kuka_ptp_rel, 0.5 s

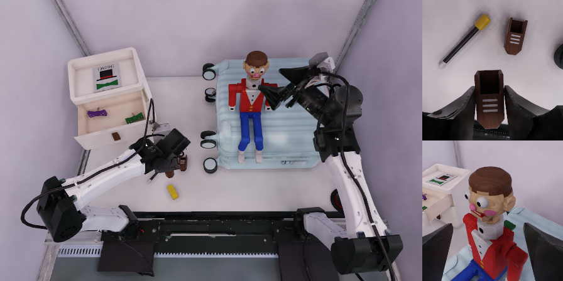R joints 4 58 62 10 -38 9, 314 -173 451, 71 68 20, 69 -72 0, 84. L joints -46 72 54 -53 -29 -52, 210 168 137, 55 13 -82, 19 -98 -2, 31. Camera -198 -24 971, 52 4 -85, 1 -100 -4

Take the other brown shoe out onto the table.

R: GRIP(85.2)
L: PTP_REL {A1 -8.27, A2 7.29, A3 -3.92, A4 7.62, A5 -2.84, A6 -5.31}
L: GRIP(0.0)
